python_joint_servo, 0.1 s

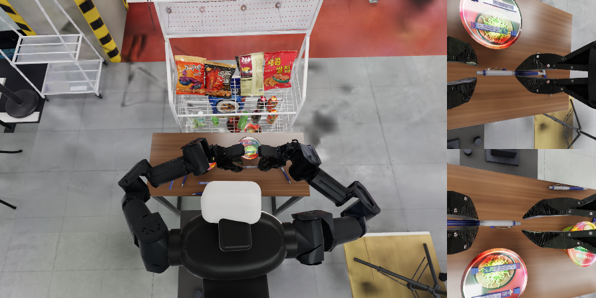R joints -20 -57 34 -129 4 50 71, 353 -170 114, 1 44 -90, 100 -3 0, 8. L joints -52 29 -66 -117 26 66 -37, 359 -75 119, -2 -57 -82, -100 3 0, 18. Camera -11 23 1354, 35 -1 -94, -6 -100 -1
right.servo_j([-0.350, -1.001, 0.598, -2.244, 0.073, 0.876, 1.237])
right.gripper.move(0.008)
left.servo_j([-0.906, 0.501, -1.160, -2.034, 0.456, 1.147, -0.654])
left.gripper.move(0.018)

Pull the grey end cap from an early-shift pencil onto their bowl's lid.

right.gripper.move(0.000)
left.servo_j([-0.897, 0.482, -1.174, -2.013, 0.446, 1.139, -0.646])
left.gripper.move(0.017)
